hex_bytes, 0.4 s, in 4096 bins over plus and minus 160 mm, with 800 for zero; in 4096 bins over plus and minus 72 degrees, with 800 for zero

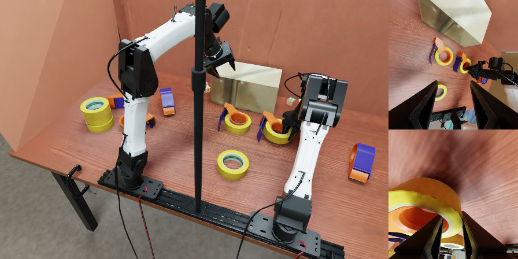R 378 684 723, -26 96 -7, 51 8 -85, 30. L 113 434 801, 48 85 22, 87 -49 -2, 57. Camera 733, 0 67 74, 100 0 0

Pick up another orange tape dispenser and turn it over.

8257E07188108387D48C38008008008008008006EE
